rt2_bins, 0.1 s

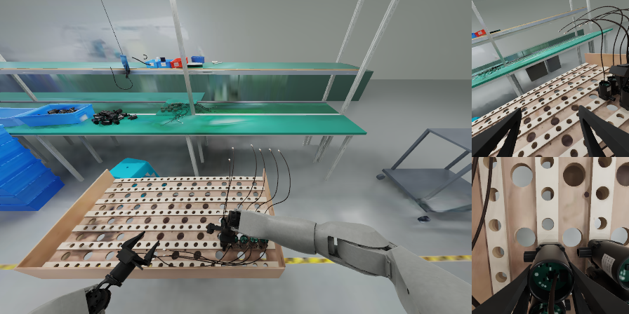R 496 118 90, 0 29 -96, 100 -1 0, 44. L 422 415 266, 91 -41 -2, -39 -87 -30, 71. Base. Camera 157 59 927, 77 0 -64, 0 -100 0

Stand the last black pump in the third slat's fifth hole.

0 125 128 125 128 129 128 162 128 128 128 128 128 128 51 128 128 128
